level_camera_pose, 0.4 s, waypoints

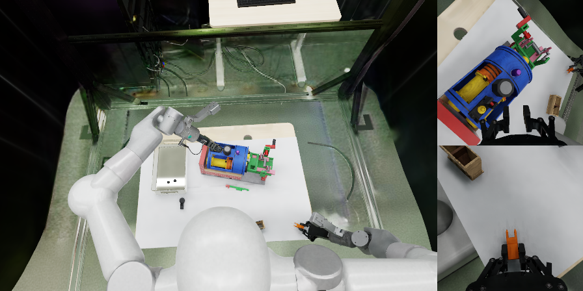R 343 1192 175, -62 72 32, 45 -1 89, 15. L -22 969 459, 63 78 -1, 55 -45 -70, 21. Camera 1229, -2 90 43, 100 2 0
R586798294438572532545499589015 L494742365563578499555455430021

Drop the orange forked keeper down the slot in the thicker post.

R580785301452578541520464591000 L495742365563578499555455430020
